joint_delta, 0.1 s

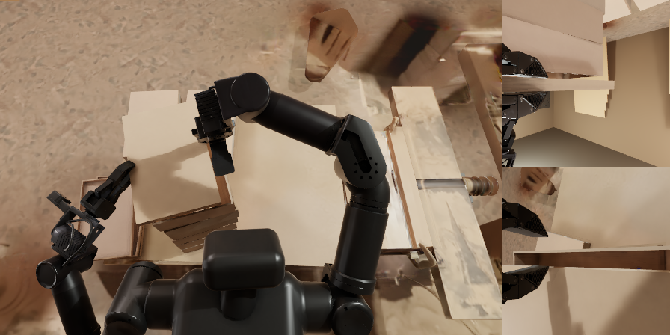R joints 57 -170 -87 -78 -7 -38 84, 446 90 555, 33 10 -94, -28 96 1, 46. L joints 31 24 55 -129 164 45 35, 360 335 514, 86 -51 -1, 0 -1 100, 21. Camera 1 -33 1341, 40 2 -91, 2 -100 -1

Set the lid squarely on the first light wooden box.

R500500500500500500500501 L520502506493502499482479
